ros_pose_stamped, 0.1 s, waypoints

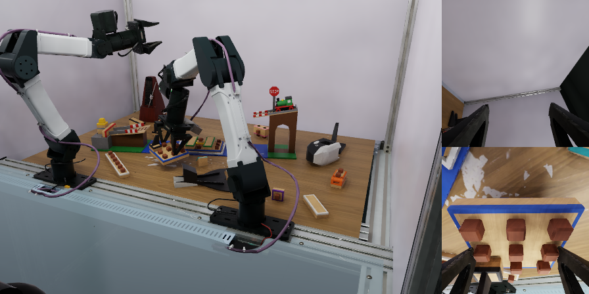R 216 56 71, -7 21 -97, -48 -86 -15, 77. L 393 197 406, 88 -46 14, -15 1 99, 59. Camera -722 -550 503, 85 38 -37, 41 -91 0
right_pose: {position: {x: 0.2159, y: 0.0564, z: 0.0714}, orientation: {x: -0.963, y: 0.243, z: 0.063, w: 0.095}}
right_gripper: {position: 0.0770}
left_pose: {position: {x: 0.3925, y: 0.1969, z: 0.4064}, orientation: {x: 0.572, y: 0.322, z: 0.409, w: 0.634}}
left_gripper: {position: 0.0588}

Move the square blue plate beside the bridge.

right_pose: {position: {x: 0.1935, y: 0.0312, z: 0.0310}, orientation: {x: -0.960, y: 0.252, z: 0.117, w: 0.027}}
right_gripper: {position: 0.0645}
left_pose: {position: {x: 0.3931, y: 0.1964, z: 0.4041}, orientation: {x: 0.573, y: 0.323, z: 0.409, w: 0.633}}
left_gripper: {position: 0.0602}
